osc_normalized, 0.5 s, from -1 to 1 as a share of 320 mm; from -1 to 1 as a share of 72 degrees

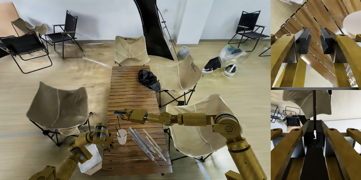R 494 183 441, 37 86 -35, -92 40 0, 3. L 360 242 150, 5 -3 -100, 80 -60 5, 20. Camera -76 70 1252, 70 -2 -71, -1 -100 2

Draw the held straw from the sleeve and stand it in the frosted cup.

[0.006, 0.009, -0.168, -0.004, -0.005, 0.011, 1.00, 0.000, 0.000, 0.000, 0.000, 0.000, 0.000, 0.55]
